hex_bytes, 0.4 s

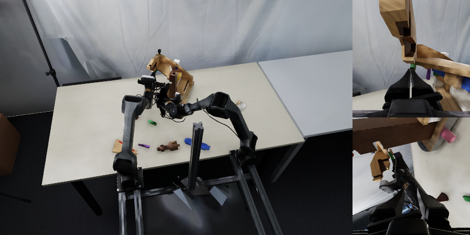R -107 998 953, -51 31 80, -3 92 -38, 30. L -134 992 1137, 16 -13 98, 99 3 -16, 0. Camera 1146, 0 78 63, 100 0 0

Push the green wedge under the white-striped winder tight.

800800800800800800B0581282C8B37E0800817FFF
